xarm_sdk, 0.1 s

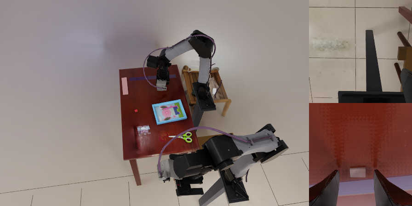R 236 -417 17, 0 -1 -100, 98 -22 0, 32. L 276 310 297, 43 2 -90, 1 -100 -2, 86. Camera 411 487 1076, -7 -56 -82, -99 13 0
right.set_servo_cartesian([236.1, -417.3, 17.3, 179.8, 0.3, 77.5])
right.set_gripper_position(317)
left.set_servo_cartesian([275.9, 309.7, 296.6, -178.6, -25.6, -0.1])
left.set_gripper_position(842)

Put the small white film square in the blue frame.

right.set_servo_cartesian([234.5, -417.1, 10.4, 180.9, 0.0, 76.6])
right.set_gripper_position(319)
left.set_servo_cartesian([275.9, 309.6, 296.6, -178.5, -25.8, -0.1])
left.set_gripper_position(848)
